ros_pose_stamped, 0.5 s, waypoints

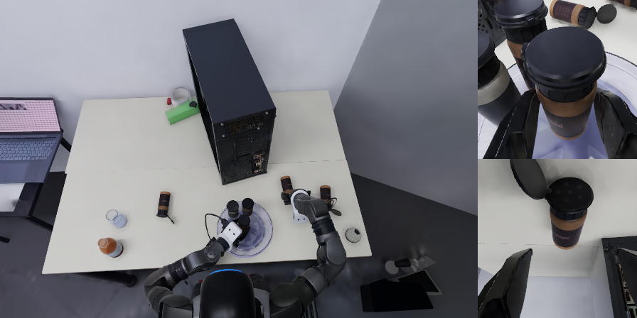R 385 -241 83, 57 5 -82, -8 100 0, 62. L 280 -49 73, 65 -66 -38, -73 -67 -8, 41. Camera -9 -25 1117, 47 -2 -88, -6 -100 -1
right_pose: {position: {x: 0.3845, y: -0.2414, z: 0.0832}, orientation: {x: -0.037, y: 0.953, z: 0.012, w: 0.299}}
right_gripper: {position: 0.0622}
left_pose: {position: {x: 0.2799, y: -0.0493, z: 0.0726}, orientation: {x: 0.751, y: -0.354, z: 0.523, w: 0.193}}
left_gripper: {position: 0.0414}

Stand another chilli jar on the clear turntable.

right_pose: {position: {x: 0.3892, y: -0.2412, z: 0.0787}, orientation: {x: -0.039, y: 0.952, z: 0.009, w: 0.303}}
right_gripper: {position: 0.0616}
left_pose: {position: {x: 0.2782, y: -0.0502, z: 0.0723}, orientation: {x: 0.749, y: -0.356, z: 0.523, w: 0.194}}
left_gripper: {position: 0.0560}
